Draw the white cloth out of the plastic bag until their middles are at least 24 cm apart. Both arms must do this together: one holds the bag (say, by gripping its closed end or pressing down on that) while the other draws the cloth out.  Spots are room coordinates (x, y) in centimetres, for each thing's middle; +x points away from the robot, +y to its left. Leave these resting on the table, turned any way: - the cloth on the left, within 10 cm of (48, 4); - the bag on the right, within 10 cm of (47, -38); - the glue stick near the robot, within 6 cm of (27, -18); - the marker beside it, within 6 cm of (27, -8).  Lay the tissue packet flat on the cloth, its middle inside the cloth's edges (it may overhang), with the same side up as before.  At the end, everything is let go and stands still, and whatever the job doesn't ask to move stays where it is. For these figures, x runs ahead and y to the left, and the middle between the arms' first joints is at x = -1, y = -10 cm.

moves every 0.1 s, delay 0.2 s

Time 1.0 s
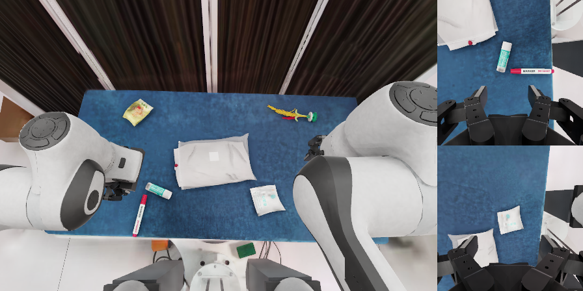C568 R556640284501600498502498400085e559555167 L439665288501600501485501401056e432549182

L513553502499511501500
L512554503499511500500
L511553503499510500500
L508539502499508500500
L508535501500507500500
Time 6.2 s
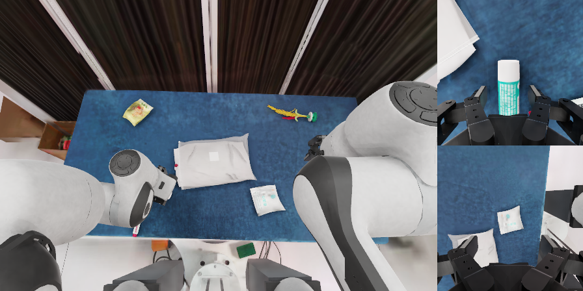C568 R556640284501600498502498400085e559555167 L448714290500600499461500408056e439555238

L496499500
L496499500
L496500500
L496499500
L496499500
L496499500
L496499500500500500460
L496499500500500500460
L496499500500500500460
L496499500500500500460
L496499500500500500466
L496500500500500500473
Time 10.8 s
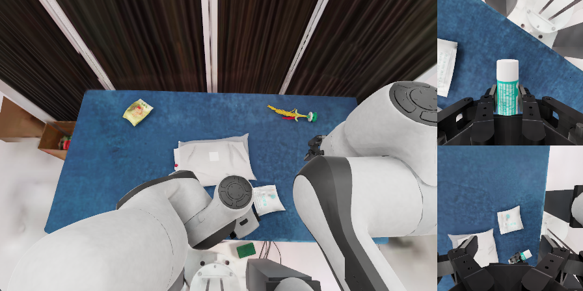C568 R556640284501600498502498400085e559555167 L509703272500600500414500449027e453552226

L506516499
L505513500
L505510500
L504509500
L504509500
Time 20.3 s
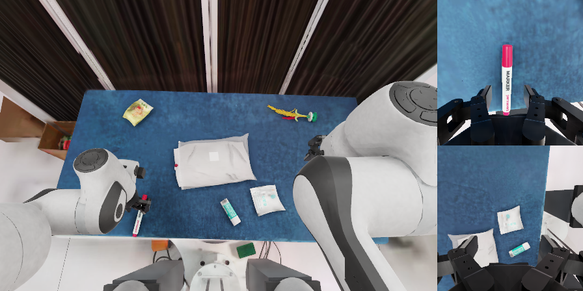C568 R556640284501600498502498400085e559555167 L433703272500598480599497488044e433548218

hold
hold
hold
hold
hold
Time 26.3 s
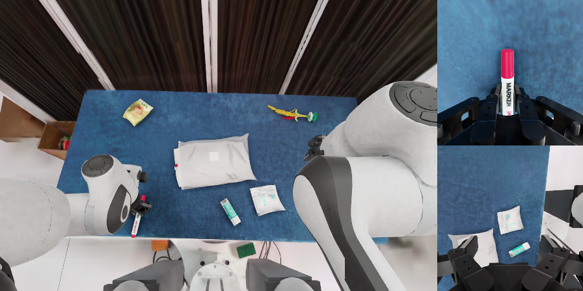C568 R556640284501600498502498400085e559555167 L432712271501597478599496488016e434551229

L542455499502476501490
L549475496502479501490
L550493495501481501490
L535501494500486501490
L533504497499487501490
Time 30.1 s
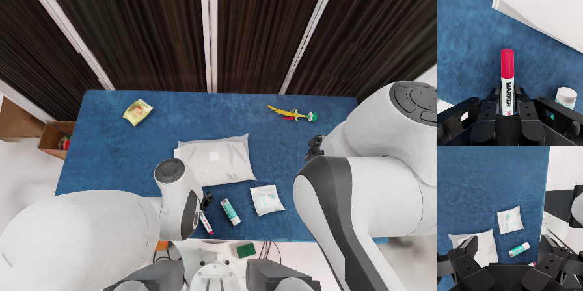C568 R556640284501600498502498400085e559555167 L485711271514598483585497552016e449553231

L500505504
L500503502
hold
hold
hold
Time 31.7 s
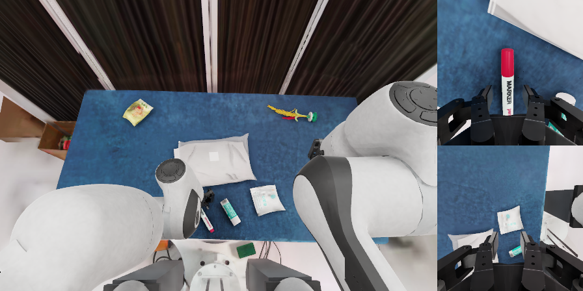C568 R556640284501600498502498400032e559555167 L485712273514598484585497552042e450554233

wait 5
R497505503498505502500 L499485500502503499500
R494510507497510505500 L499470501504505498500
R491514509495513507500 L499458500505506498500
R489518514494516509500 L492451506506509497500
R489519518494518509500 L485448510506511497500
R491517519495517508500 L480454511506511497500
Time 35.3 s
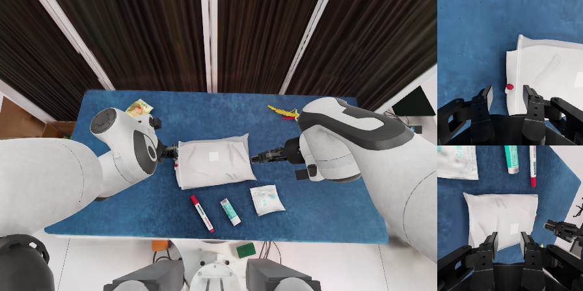C568 R530679309430572506429433477032e560549224 L457700315525597504596475512042e439554237

R488528526491523510500 L502499500
R488527524492521508500
R490523521493517507500
R492520519495514505500
R493516517496512504500
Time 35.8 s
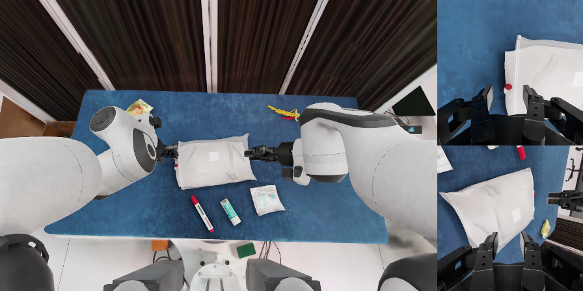C568 R526687316424562519437422504032e559552235 L457699316526597503596474512042e438554237

R494514516496511503500
R495512514497509503500
R496512513497508503500
R496512513497508503500
R496511512498507502500
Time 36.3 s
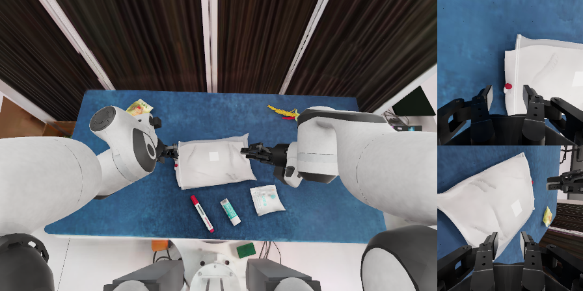C568 R524691319424559527443419516032e559555241 L457699315526597503596474512042e438554237

R496509511498506502500
R497508510499504501500
R498506509499503500500
R498505508
R498504507
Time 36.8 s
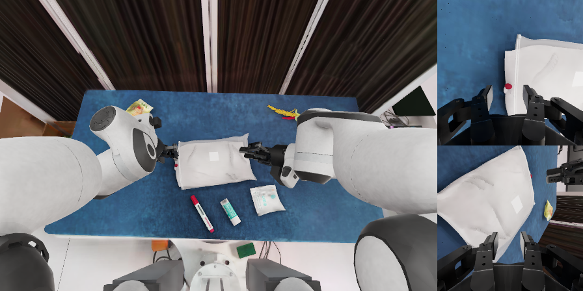C568 R523693321424557530447418521032e558556243 L458700315526597503596474512042e438554237

R498504507
R499504507
R499504507
R499504507
R499504507
R499504507
R499504506
R499504504
R499503502
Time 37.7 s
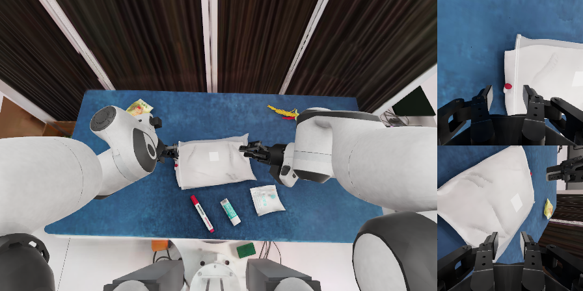C568 R523694322424557531447418521032e558556244 L458700315526597503596474512042e439554237

hold
hold
hold
hold
hold
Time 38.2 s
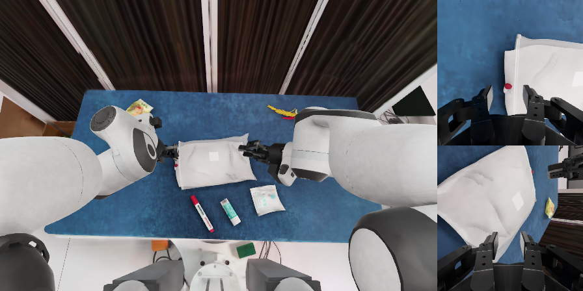C568 R522695323424558531447418522032e558557245 L458700315526597503596474512042e439554237

R501504500 L499506500500500500488
R501510500 L499511500500500500488
R501510499 L499511500500501500491
R500513500 L499513502
R500513500 L498513503
R500513501 L498513504
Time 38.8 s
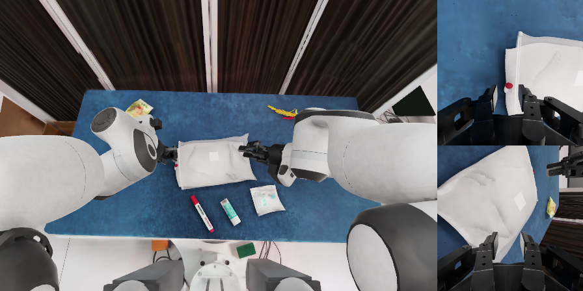C568 R522696322425558531447419524032e558558247 L458702315526596502596474512030e439555239

R500510501 L498510504
R500509501 L497510505
R500509501 L498510505
R500509501 L498511505503500501500
R500510500 L498511504
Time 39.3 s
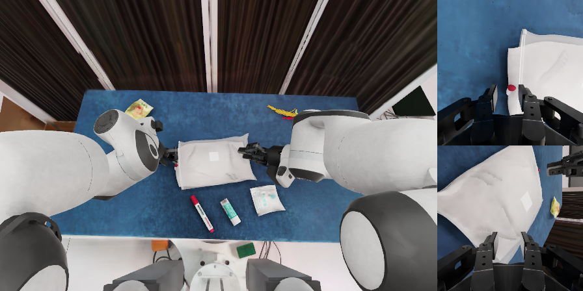C568 R522700322425558531447419525032e558560250 L458705315527596501596473512030e439557242

R501510500 L498509504
R501510500 L499506504
R501509500 L499503504
R501509499 L499501504
R501509499 L498501504
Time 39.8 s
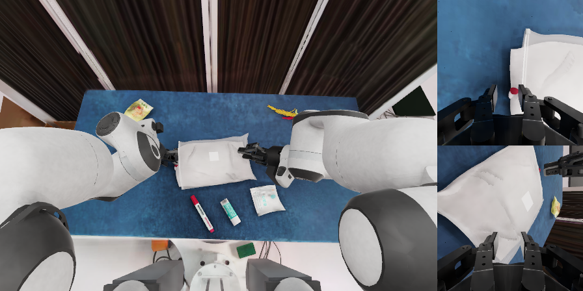C568 R522701323425558531447419524032e558560250 L457708315527596501596473512030e439558244

R501509499 L498501504
R501509499 L498501503
R501509499 L498501503
R501508499 L498501503
R501506499 L498501503
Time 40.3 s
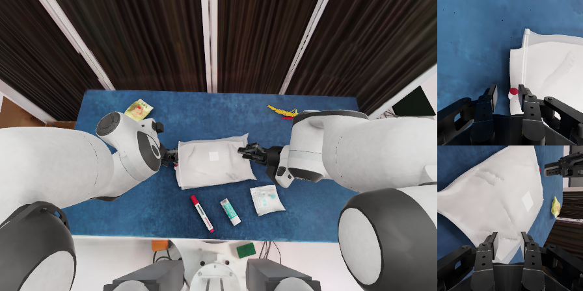C568 R522701323425558531447419524032e558560250 L457708315527596501596473511030e439558245

R501504499 L498501503
R501504499 L498501502
R501503499
R501503499
R501503499
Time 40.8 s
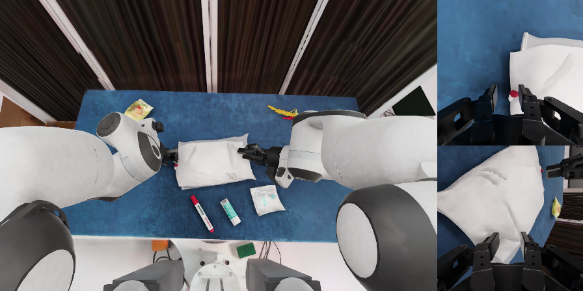C568 R522702323425558531447418522032e558561252 L457708316526596503596474511030e439558245

R501503499
R501503499
R501503499
R501503499
R501503499
R501503499
R501503499 L500500499500500500470
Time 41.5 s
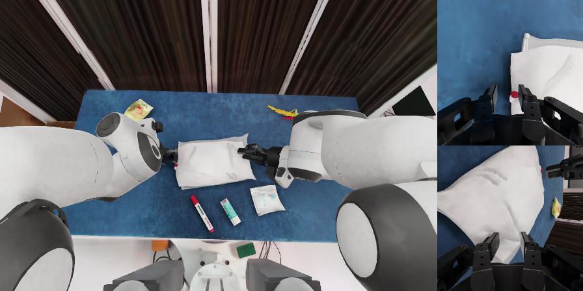C568 R522702323425558531447418522032e558561252 L457708316526596503596474511030e439558245

R501503499 L501499499500500500470
R501503499 L500499499500500500473
R501503499 L499499499500500501482
R501503499 L498500499500499501492
R501503499
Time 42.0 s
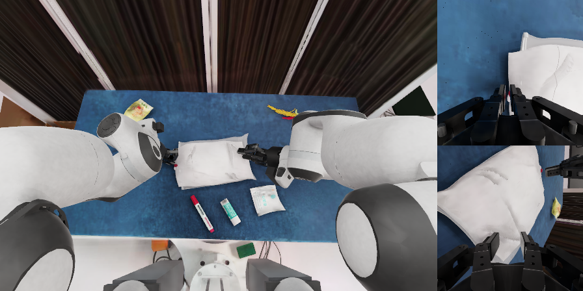C568 R522702323425558531447418522032e558561252 L457708316526596503596474511005e439558245

R501503499
R501503499
R501503499
R501503499
R501503499
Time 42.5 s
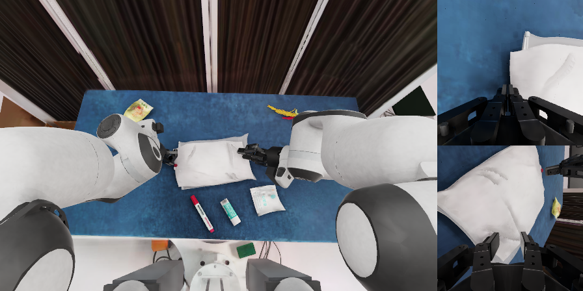C568 R522702323425558531447418522032e558561252 L457709315526597503596474511001e439558245

R501503499
R501503499 L492497500
R501503499 L483495499
R502503499 L476493498
R503503499 L472492496
R507503499 L466491494
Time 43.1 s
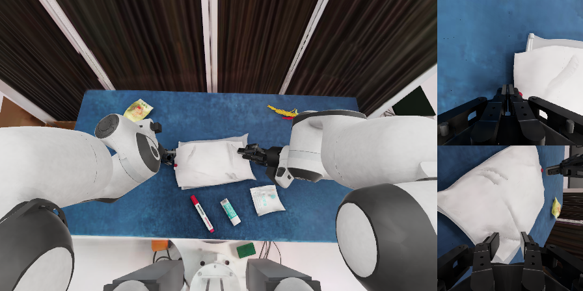C568 R522702323425558531447418522032e558561252 L455709316525597504596475513001e438558245

R511503500 L461490492499503499499
R515503500 L456491490498504498499
R519503501 L454492490498504498499
R519503500 L466492491499504498499
R521503499 L467493491499504498499
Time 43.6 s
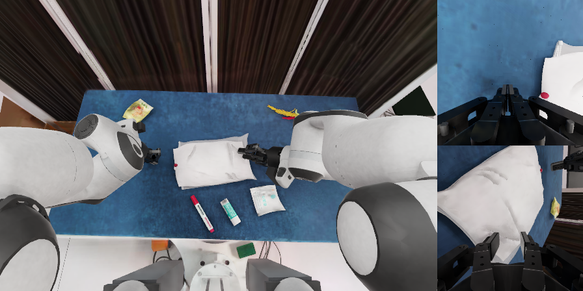C568 R522702323424557532448418522032e558561252 L441708316524597505596476514001e435558244

R522504498 L466494490499504498499
R520504497 L474494491498504497499
R521504496 L471494491498504497499
R520504496 L471494492499504497499
R520504495 L472494494499504498499
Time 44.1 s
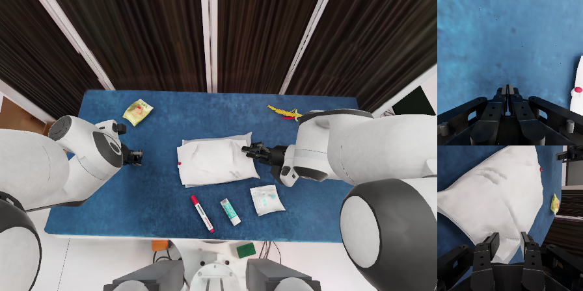C568 R526702324424556533448417522032e559562252 L427708314523597505596476514001e430557243

R520504495 L474494496499504497499
R519504495 L478494497499503497499
R518504494 L482494499499503497499
R517504494 L486494499499504497499
R515504494 L491495500499504497499
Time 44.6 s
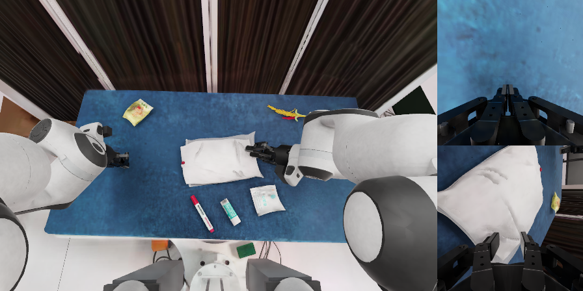C568 R529702325424556533448417522032e561562253 L416707312523597504596476514001e427557243

R515504494 L492495500499504497499
R515504494 L492496500499504498499
R516504494 L491496500499504498499
R516504494 L491496500499503497499
R515504494 L492496500499503497499
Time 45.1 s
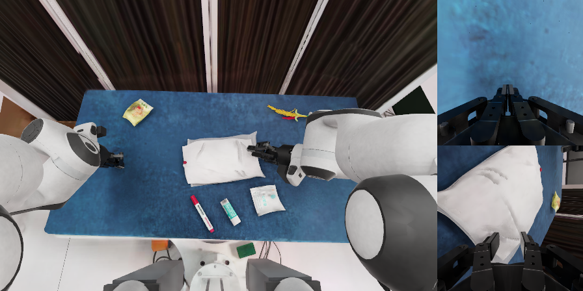C568 R531702325424556533448417522032e561562253 L412707312523597504596476514001e426557242

R513504493 L493497500499503497499
R512504493 L495497500499504497499
R511504493 L497497500499504497499
R511503493 L499497500499504497499
R511503493 L499497501499503498499
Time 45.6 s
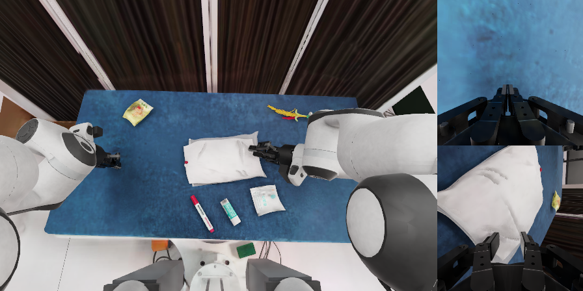C568 R532702325424556533448417522032e562562253 L410707311523597505596476514001e425557242

R511503493 L499497501499503498499
R511503493 L499497501499503498499
R511503493 L499497501499503498499
R511503493 L499497501499503498499
R511503493 L499498501499503498499
R511503493 L499498500
R511503493
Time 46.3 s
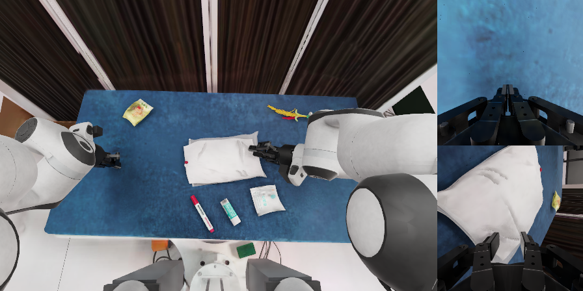C568 R532702325424556533448417522032e562562253 L410706312524597504596475513001e425557242

R511503493
R511503493
R511503493
R511503493
R511503493
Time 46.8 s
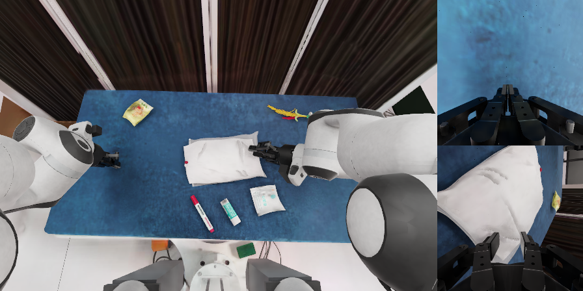C568 R532702325424556533448417522032e562562253 L410706312525597503596475512001e425557242

R511503493
R511503493
R511503493
R510503494 L514495501500500500529
R509503494 L528489501500500500529
R508503495 L541484502500500500526
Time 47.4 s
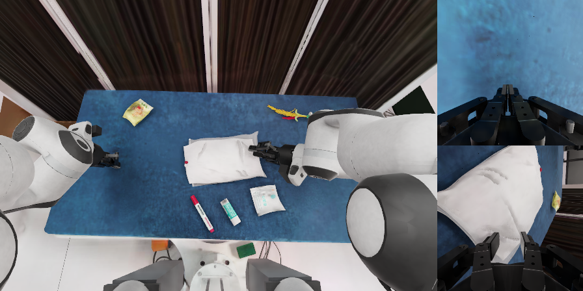C568 R532702325424556533448417522032e562562253 L410706312525597503596474511003e425557242

R508503495 L538485501500499500517
R507503495 L542485498500498500508
R507503496 L543487496
R506503496 L548488496500497501500
R506503496 L538490495500497501500
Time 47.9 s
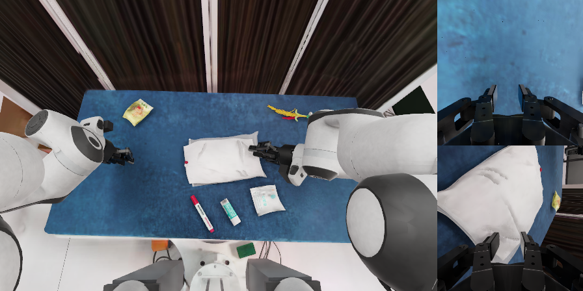C568 R532702325424556533448417522032e562562253 L421702314527596502596473509030e428555240

R505503497 L540493497500497501500
R504503497 L540496499501496502500
R503503498 L545498501501496502500
R503503498 L536500501501496502500
R503503498 L538501502502496502500
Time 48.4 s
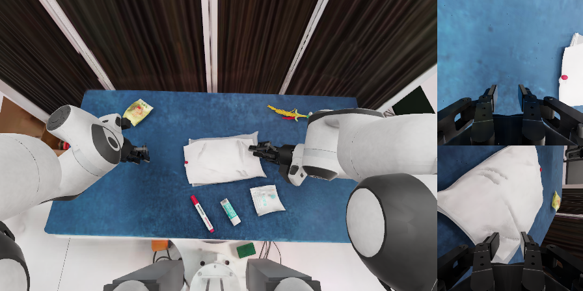C568 R532702325424556533448417522032e562562253 L436700315528596501596473509030e432554237

R503503498 L539502504502496502500
R503503498 L544503506502496502500
R503503498 L536503505502496502500
R503503498 L534504506502496501500
R503503498 L530505507502495501500
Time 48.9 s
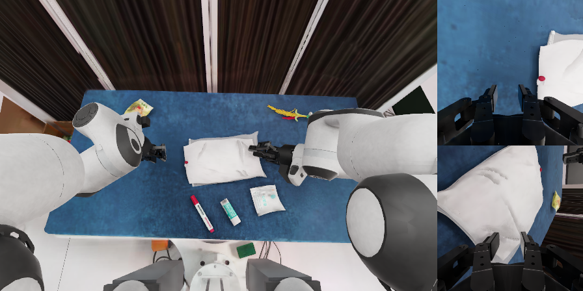C568 R532702325424556533448417522032e562562253 L450699315527596500596473508030e436554237

R503503498 L528506508502495501500
R503503498 L526506509502495501500
R503503498 L520507508502495501500
R503503498 L517507508502495501500
R503503498 L515507507502495501500
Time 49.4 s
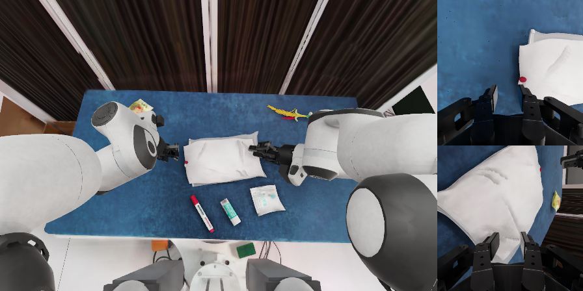C568 R532702325424556533448417522032e562562253 L460699316527596501596473508030e439554238

R503503498 L515507507501496501500
R503503498 L516506507501496501500
R503503498 L516506507502496501500
R503503498 L515506506502496501500
R503503498 L514506506502496501500
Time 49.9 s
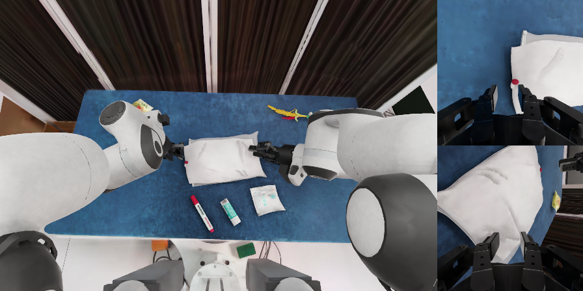C568 R532702325424556533448417522032e562562253 L464699317527596501596473509030e440555239

R503503498 L511506505502496501500
R503503498 L509506505502496501500
R503503498 L507506505501496501500
R503503498 L506506505501496501500
R503503498 L506506505501496501500
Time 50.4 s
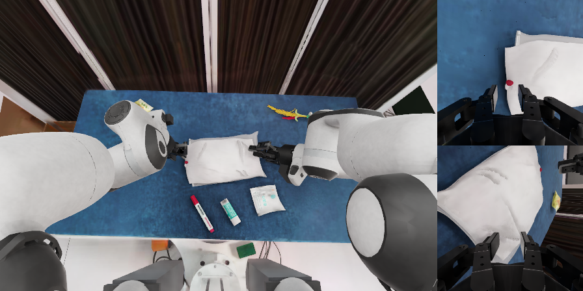C568 R532702325424556533448417522032e562562253 L466699317527596501596473508030e441555239

R503503498 L506506504501496501500
R503503498 L506506504501496501500
R503503498 L506506503501496501500
R503503497 L506506503502496501500
R503503497 L506506503502497501500
R503503498 L506505503502497501500
R503503497 L506505503502497501500
R503503497 L505505503502496501500
R503503497 L505505503502496501500
R503503497 L505505503502496501500
R503503497 L505511504502496501500
R503503497 L505517504502496501500
R503503497 L505521503501497501500
R503503497 L504522503
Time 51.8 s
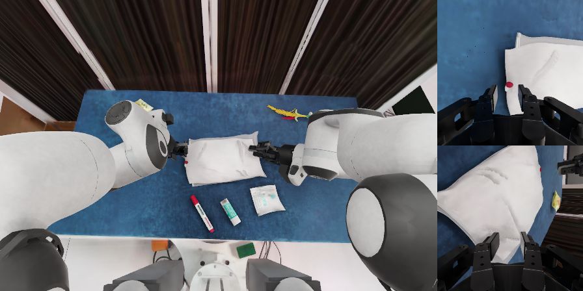C568 R532702325424556533448417522032e562562253 L466700318526596502596474510030e441556240

R503503497 L504519504
R503503497 L504514505
R503503497 L504512505
R503503497 L503512505
R503503497 L503512505
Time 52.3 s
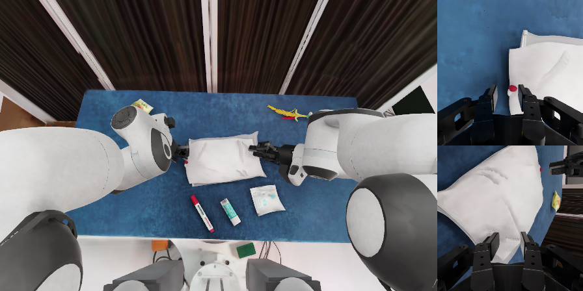C568 R532702325424556533448417522032e562562253 L466705318525597501596475512030e442558244

R503503497 L502513505
R503503497 L502511505
R503503497 L502509504
R503503497 L502506504
R503503497 L502504504
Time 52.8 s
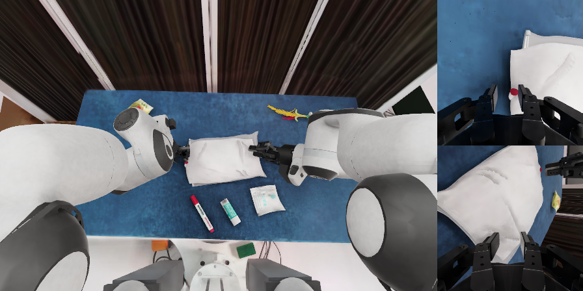C568 R532702325424556533448417522032e562562253 L467708318525597501596475512030e442560246

R503503497 L502504504
R503503497 L502504504
R503503497 L502504504
R503503497 L502504504
R503503497 L502504504
R503503497 L502504503
R503503497 L501503502
R503503497 L501502501
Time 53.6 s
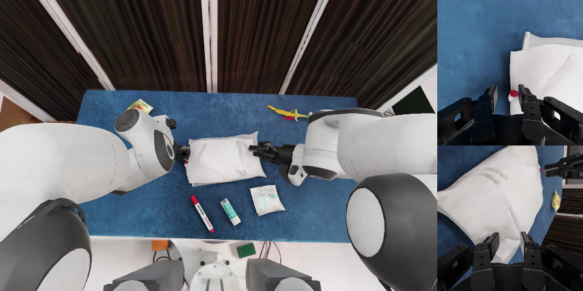C568 R532702325424556533448417522032e562562253 L467709319525597502596474512030e442560247

R503503497
R503503497
R503503497
R503503497
R503503497
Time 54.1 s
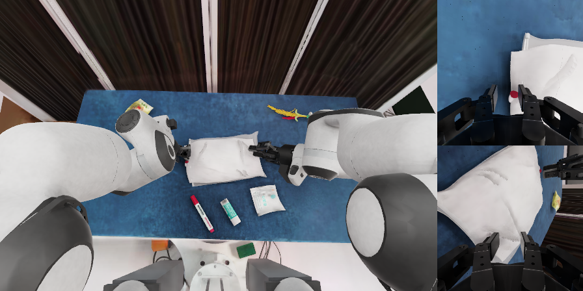C568 R532702325424556533448417522032e562562253 L467709319526597503596474512030e442561248

R503503497
R503503497
R503503497 L500500500500500500470
R503503497 L499500500500500500470
R503503497 L499500499500500500473
R503503497 L496501499500500500483
R503503497 L494502498499500501492
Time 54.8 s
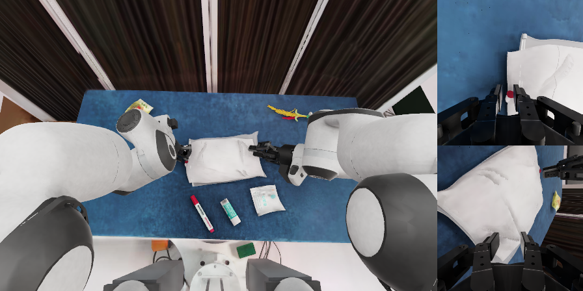C568 R532702325424556533448417522032e562562253 L468709319526596503596474511013e442561248

R503503497 L494502498
R503503497 L494502498
R503503497 L494502498
R503503497 L494502498
R503503497 L494502498
R503503497 L494502498
R503503497 L494502498
R503503497 L486499497
